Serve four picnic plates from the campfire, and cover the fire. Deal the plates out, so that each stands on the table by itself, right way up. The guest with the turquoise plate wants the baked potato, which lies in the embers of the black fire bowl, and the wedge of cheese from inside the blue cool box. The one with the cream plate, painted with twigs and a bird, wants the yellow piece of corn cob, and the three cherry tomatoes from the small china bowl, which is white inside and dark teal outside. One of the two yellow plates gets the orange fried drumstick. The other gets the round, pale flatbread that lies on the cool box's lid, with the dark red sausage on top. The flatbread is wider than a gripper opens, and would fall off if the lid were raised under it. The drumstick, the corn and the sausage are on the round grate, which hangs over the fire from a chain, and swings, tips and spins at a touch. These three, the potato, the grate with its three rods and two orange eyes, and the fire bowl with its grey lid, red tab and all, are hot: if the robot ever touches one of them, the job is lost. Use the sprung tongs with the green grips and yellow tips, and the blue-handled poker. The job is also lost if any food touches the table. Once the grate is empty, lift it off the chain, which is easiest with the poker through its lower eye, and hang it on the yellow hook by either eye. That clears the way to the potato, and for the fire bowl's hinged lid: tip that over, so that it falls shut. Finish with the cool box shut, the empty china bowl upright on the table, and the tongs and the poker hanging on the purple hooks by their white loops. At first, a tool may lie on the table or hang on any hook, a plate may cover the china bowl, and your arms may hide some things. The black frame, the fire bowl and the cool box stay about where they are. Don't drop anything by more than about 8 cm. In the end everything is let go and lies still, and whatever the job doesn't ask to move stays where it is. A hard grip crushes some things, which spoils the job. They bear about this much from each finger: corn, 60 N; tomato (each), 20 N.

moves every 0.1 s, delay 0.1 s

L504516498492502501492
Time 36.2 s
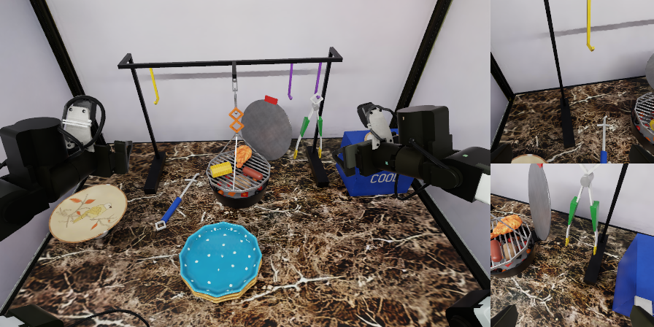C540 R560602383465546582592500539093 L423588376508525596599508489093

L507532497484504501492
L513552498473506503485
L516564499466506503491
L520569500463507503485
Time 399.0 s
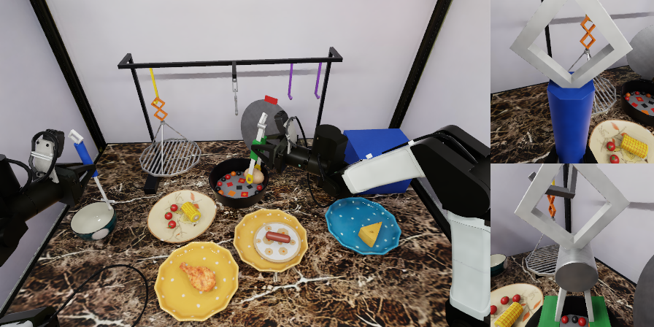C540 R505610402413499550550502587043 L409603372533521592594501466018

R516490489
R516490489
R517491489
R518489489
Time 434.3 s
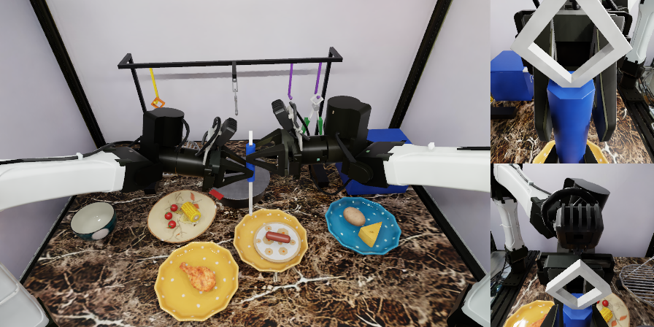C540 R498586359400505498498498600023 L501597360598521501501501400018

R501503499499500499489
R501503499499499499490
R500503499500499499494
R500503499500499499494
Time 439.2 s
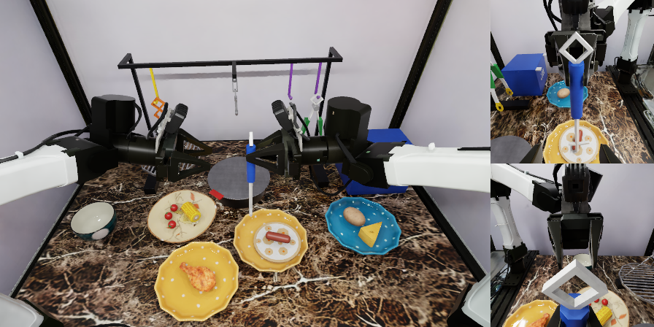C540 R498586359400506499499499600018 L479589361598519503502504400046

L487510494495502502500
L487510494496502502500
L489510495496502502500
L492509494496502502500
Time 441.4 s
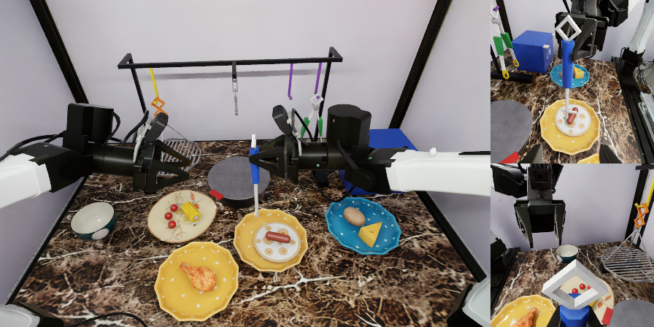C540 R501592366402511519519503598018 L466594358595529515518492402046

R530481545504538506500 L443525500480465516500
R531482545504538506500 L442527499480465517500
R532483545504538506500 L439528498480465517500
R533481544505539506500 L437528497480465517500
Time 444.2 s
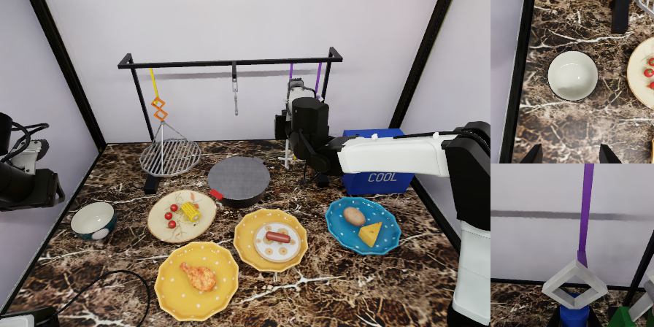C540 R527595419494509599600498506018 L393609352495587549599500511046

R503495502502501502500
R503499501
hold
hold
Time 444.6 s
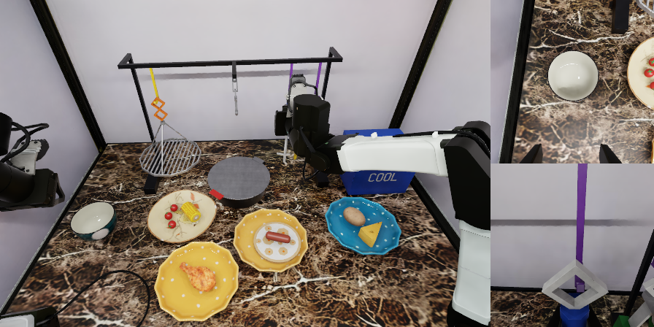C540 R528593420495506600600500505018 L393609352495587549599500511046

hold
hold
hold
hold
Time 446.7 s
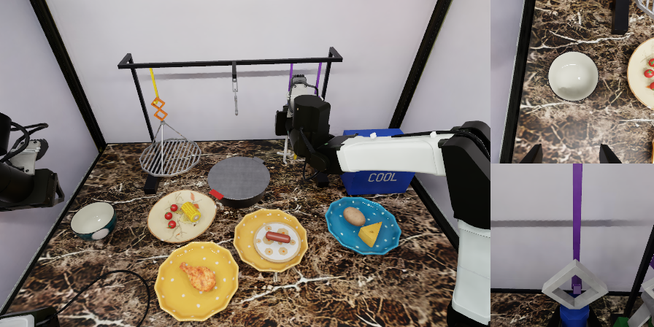C540 R528594421495506600600501505018 L393609352494586550599500511046

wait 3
R499502501
R500504503
R500506504
R500507506
R500507507
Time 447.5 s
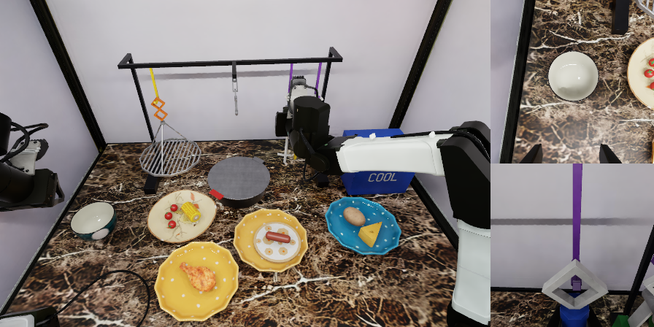C540 R528595421495506600600500505018 L393609352494587550599500511046

R500506507
R499503507
R499501508
R499500508
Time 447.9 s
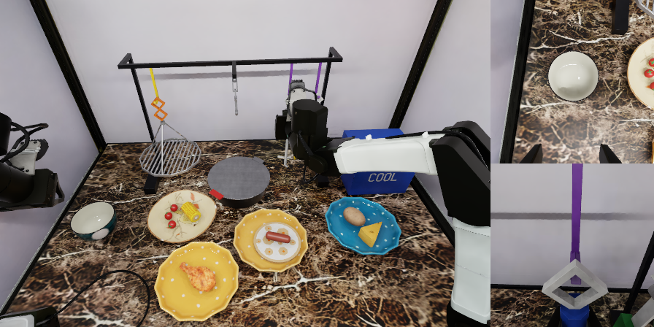C540 R529598423496507600600499504018 L393609352494587550599500511046

R498501508
R498502510
R498504511
R499505513
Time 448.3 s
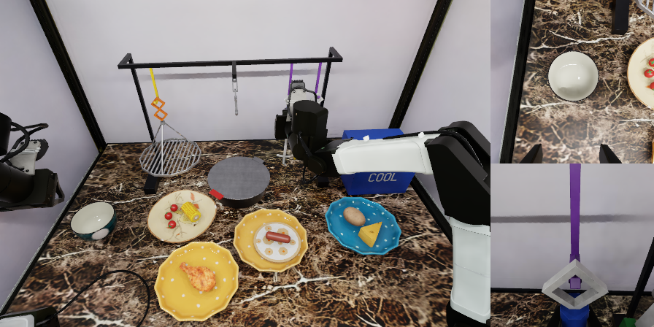C540 R528598424495505600600501505018 L393609352494587550599500511046

R499505513
R498502509
R498499507
R498499505
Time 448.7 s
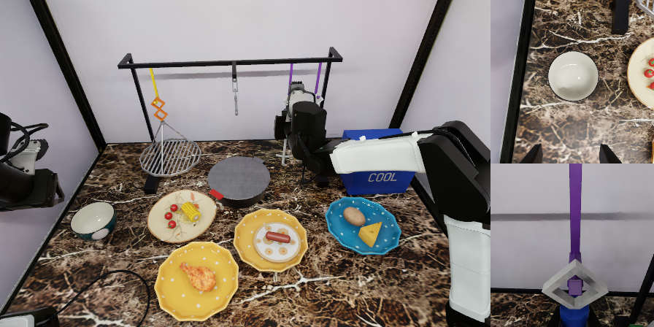C540 R528600426494506600600501505018 L393609352494587550599500511046

R498499505
R498499505
R498499505
R498499504
R499499502
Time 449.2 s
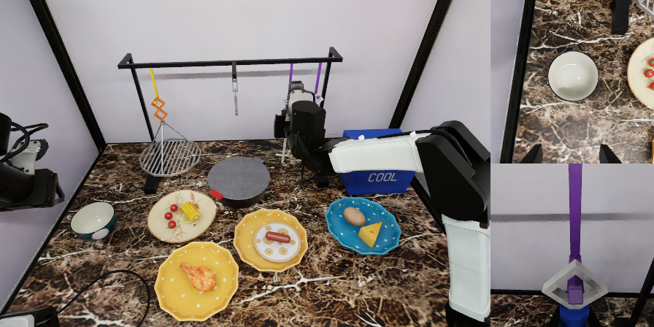C540 R528600427495506600600501505018 L393609352494587550599500511046

hold
hold
hold
hold
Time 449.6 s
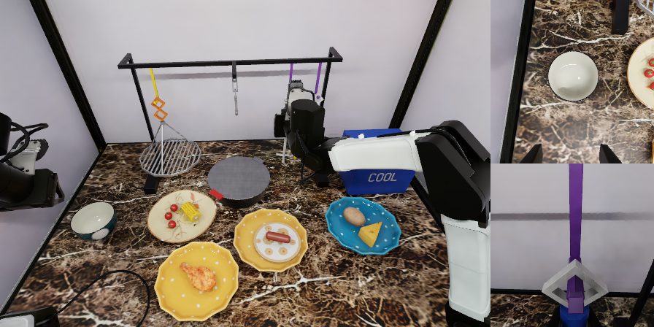C540 R528600428495506600600500505018 L393609352494587550599500511046

R500498499500500500529
R500498499500500500529
R500498499501500500522
R500497500
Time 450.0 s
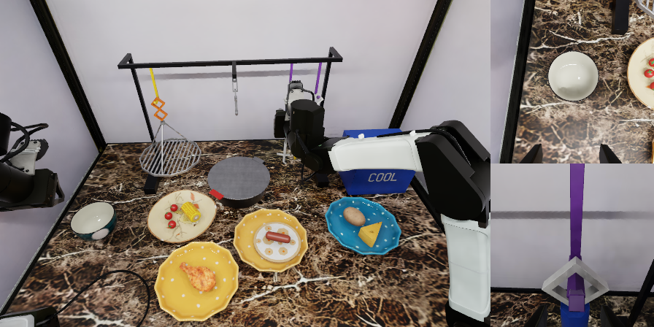C540 R528600428495507600600500505045 L393609352494587550599500511046

R500496500
R500496500
R500496493
R500496486
R501496475
R502497465
R505493454500500501500
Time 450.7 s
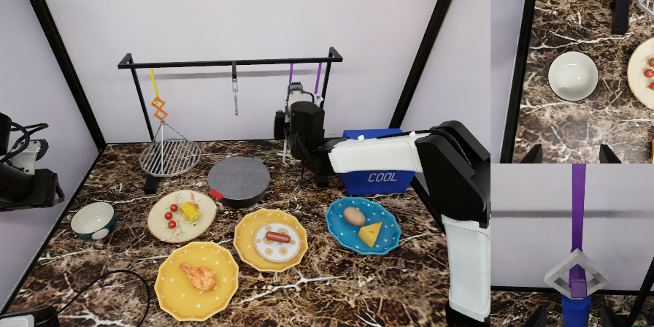C540 R528602426495508600600499505046 L393609352494587550599500511046

R508485449
R510483459502501503500
R518486462501499502500
R525492463499496502500
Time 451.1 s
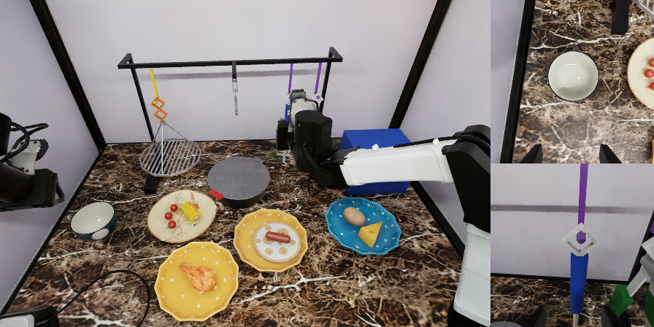C540 R528599414492508599600499508046 L393609352494587550599500511046

R527499463498495501500
R526497463498493501500
R522497468497493501500
R519505471496493500500
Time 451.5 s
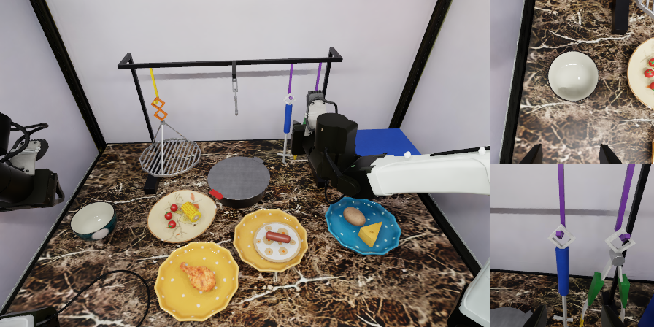C540 R535596403488507599599500512046 L393609352494587550599500511046

R517510475495494499500
R514513481495495499500
R512515484494495498500
R511514486495496498500
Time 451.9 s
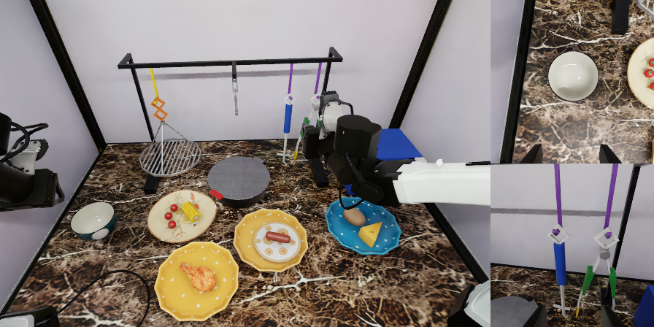C540 R539594397483508598598500517046 L393609352494587550599500511046

R510514486495497499500
R510513486495497499500
R510513486495497499500
R511513487496497499500
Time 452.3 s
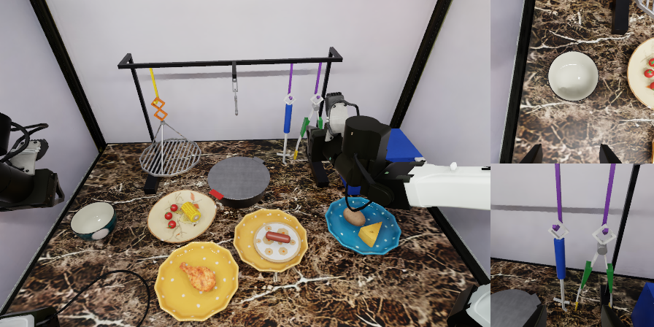C540 R541594395480510597598500521046 L393609352494587550599500511046

R510514488496498499500
R508514491496499499500
R505514493496499499500
R505514494496500499500
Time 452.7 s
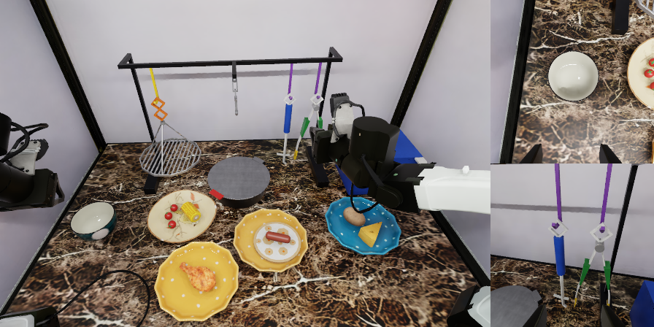C540 R543593393478510597597500522046 L393609352494587550599500511046

R505514494496500499500
R505513495497500499500
R505511495
R503507497
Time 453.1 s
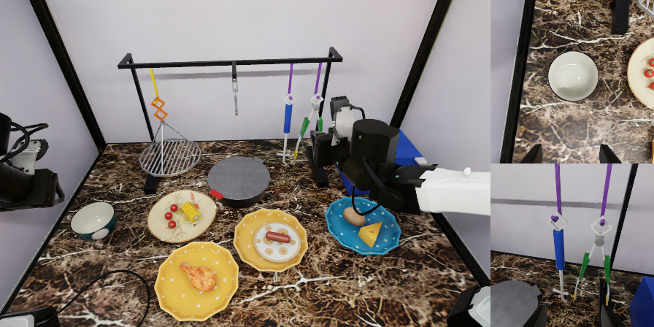C540 R543596392477513597597499523046 L393609352494587550599500511046

R502503499
hold
hold
hold
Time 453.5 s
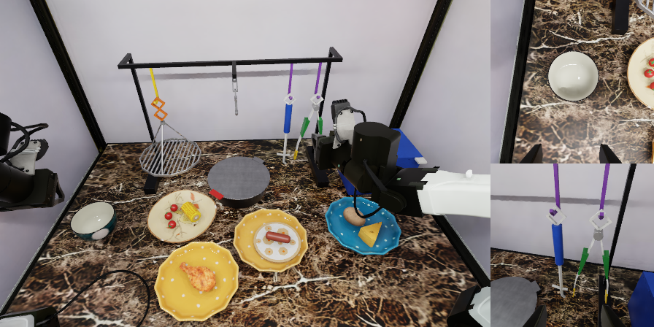C540 R544597391478514596597499523046 L393609352494587550599500511046

hold
hold
hold
hold
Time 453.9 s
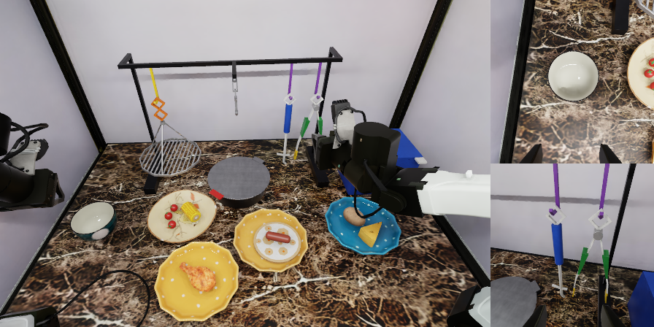C540 R544597391478514596597499523046 L393609352494587550599500511046

hold
hold
hold
hold
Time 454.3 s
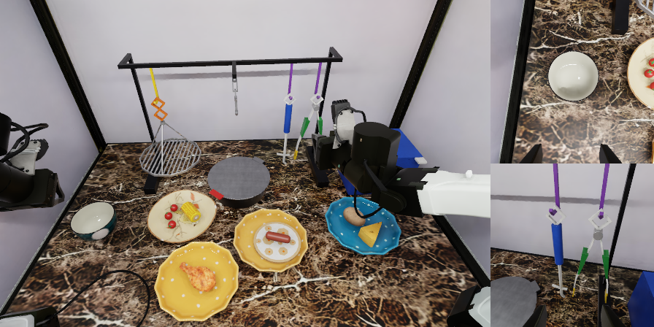C540 R544597391478514596597499523046 L393609352494587550599500511046

hold
hold
hold
hold
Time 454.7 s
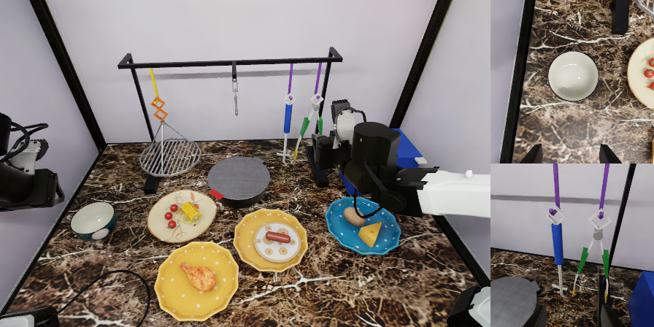C540 R544597391478514596597499523046 L393609352494587550599500511046

done
